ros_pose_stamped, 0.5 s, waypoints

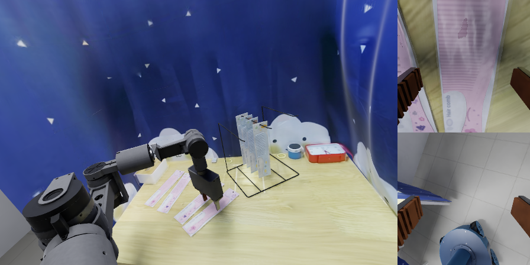R 314 -486 417, 56 1 -83, -44 -85 -30, 68. L 416 542 40, 0 0 -100, 7 -100 0, 68. Base. Head 56 32. Camera 161 33 596, 44 80 -40, 79 -56 -24
right_pose: {position: {x: 0.3139, y: -0.4863, z: 0.4168}, orientation: {x: -0.919, y: 0.263, z: -0.281, w: 0.083}}
right_gripper: {position: 0.0680}
left_pose: {position: {x: 0.4159, y: 0.5423, z: 0.0402}, orientation: {x: 0.999, y: 0.035, z: -0.002, w: 0.000}}
left_gripper: {position: 0.0680}
base: {forward: 0.0000, left: 0.0000, turn_left: 0.000}
head: {pan: 0.976, tilt: 0.559}

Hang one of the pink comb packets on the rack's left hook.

right_pose: {position: {x: 0.3140, y: -0.4862, z: 0.4167}, orientation: {x: -0.919, y: 0.264, z: -0.280, w: 0.083}}
left_pose: {position: {x: 0.4161, y: 0.5426, z: 0.0164}, orientation: {x: 1.000, y: 0.022, z: -0.001, w: 0.000}}
base: {forward: -0.0001, left: -0.0001, turn_left: 0.001}
